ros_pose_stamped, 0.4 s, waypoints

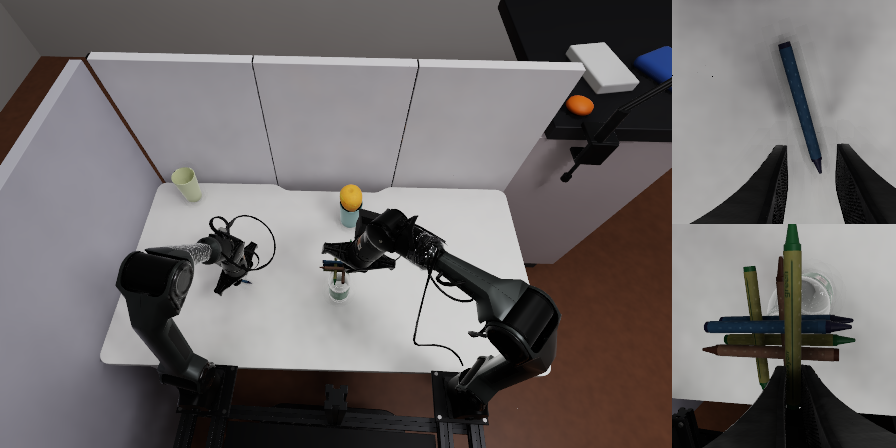R 239 -28 229, 9 28 -96, -9 -95 -29, 7. L 282 276 46, 8 10 -99, 88 -47 2, 26. Camera -115 -3 1005, 52 1 -86, 3 -100 1
right_pose: {position: {x: 0.2389, y: -0.0281, z: 0.2292}, orientation: {x: -0.988, y: 0.049, z: -0.037, w: 0.143}}
right_gripper: {position: 0.0068}
left_pose: {position: {x: 0.2820, y: 0.2760, z: 0.0460}, orientation: {x: -0.855, y: -0.514, z: -0.060, w: 0.022}}
left_gripper: {position: 0.0260}

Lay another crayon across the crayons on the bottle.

right_pose: {position: {x: 0.2320, y: -0.0219, z: 0.2304}, orientation: {x: -0.985, y: 0.021, z: -0.043, w: 0.168}}
right_gripper: {position: 0.0000}
left_pose: {position: {x: 0.2851, y: 0.2770, z: 0.0376}, orientation: {x: -0.789, y: -0.613, z: -0.036, w: 0.028}}
left_gripper: {position: 0.0265}
